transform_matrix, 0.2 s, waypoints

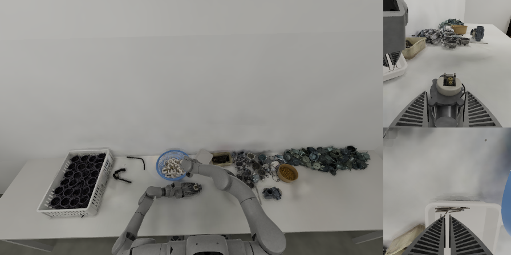R 649 -32 50, 42 -34 -84, 60 80 -2, 7. L 470 32 33, 26 -87 -42, -96 -28 0, 67. Camera -79 40 1299, 68 0 -73, -2 -100 -2
right matrix: -0.678 0.601 0.423 0.649 0.497 0.799 -0.338 -0.032 -0.541 -0.019 -0.841 0.050; gripper: 0.007
left matrix: 0.116 -0.960 0.255 0.470 -0.399 -0.280 -0.873 0.032 0.910 -0.001 -0.415 0.033; gripper: 0.067

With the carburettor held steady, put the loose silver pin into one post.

right matrix: -0.682 0.594 0.428 0.651 0.490 0.804 -0.336 -0.032 -0.544 -0.020 -0.839 0.045; gripper: 0.008
left matrix: 0.122 -0.960 0.252 0.469 -0.400 -0.280 -0.873 0.033 0.908 0.006 -0.418 0.031; gripper: 0.051
